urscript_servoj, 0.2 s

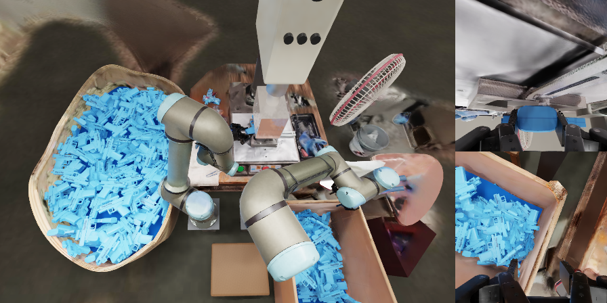R joints -155 -76 -128 -68 92 5, 38 -501 152, 2 5 -100, 93 36 4, 54. L joints 58 -66 147 -230 -117 15, 425 -109 136, 43 -78 -46, 88 48 0, 46. Camera -191 32 1082, 46 -2 -89, -1 -100 2
servoj([-2.6976, -1.3316, -2.2386, -1.1836, 1.6006, 0.0927]) # right
rq_move(99) # right
servoj([1.0181, -1.1557, 2.5599, -4.0179, -2.0442, 0.2654]) # left
rq_move(120) # left

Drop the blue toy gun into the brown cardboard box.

servoj([-2.5497, -1.2377, -2.1610, -1.3666, 1.6203, 0.0833]) # right
rq_move(98) # right
servoj([1.2522, -1.2483, 2.5786, -3.8644, -2.2412, 0.4164]) # left
rq_move(238) # left
